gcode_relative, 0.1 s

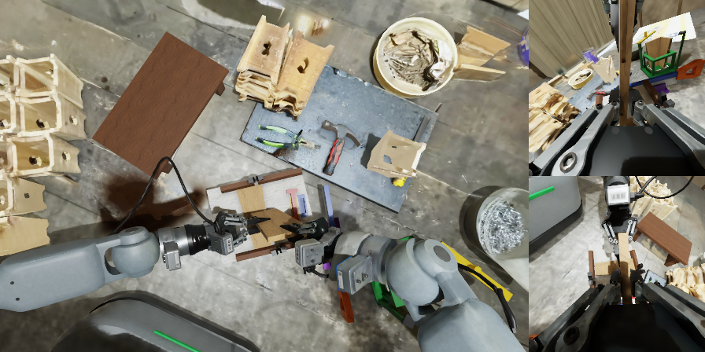R 392 -100 293, -12 66 -74, 83 48 30, 12. L 389 -61 239, 56 -78 -28, -82 -49 -30, 12. Camera 423 -39 1003, 8 4 -100, 41 -91 0

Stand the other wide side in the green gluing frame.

T1 G91 G1 X0.0 Y0.0 Z0.0 A0.0 B0.0 C0.0 S0.0
T2 G91 G1 X-0.4 Y-0.7 Z0.5 A0.0 B0.0 C0.0 S36.2
